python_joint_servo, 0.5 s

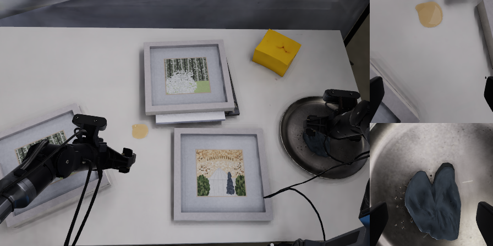R joints -17 100 -56 6 35 -18, 330 -437 66, 28 -5 -96, -17 -99 1, 90. L joints -28 80 -42 -18 31 4, 266 138 113, 34 -32 -89, -30 -93 22, 100. Camera 1 3 860, 42 -6 -91, -5 -100 4
right.servo_j([-0.299, 1.739, -0.971, 0.097, 0.617, -0.313])
right.gripper.move(0.090)
left.servo_j([-0.482, 1.398, -0.725, -0.316, 0.546, 0.077])
left.gripper.move(0.100)

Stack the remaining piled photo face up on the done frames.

right.servo_j([-0.259, 1.550, -0.714, 0.374, 0.579, -0.559])
right.gripper.move(0.078)
left.servo_j([-0.751, 1.533, -0.824, -0.107, 0.502, -0.414])
